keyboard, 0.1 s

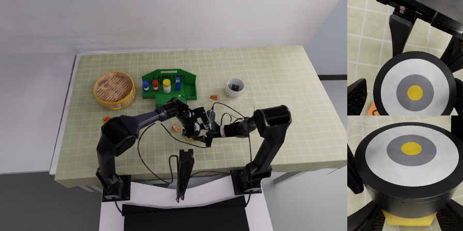R 111 945 423, -85 50 15, 17 0 99, 50. L 90 896 431, 33 94 7, 24 -1 -97, 86. Camera 991, 0 88 48, 100 0 0

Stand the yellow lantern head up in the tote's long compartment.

R> x41 L> x1
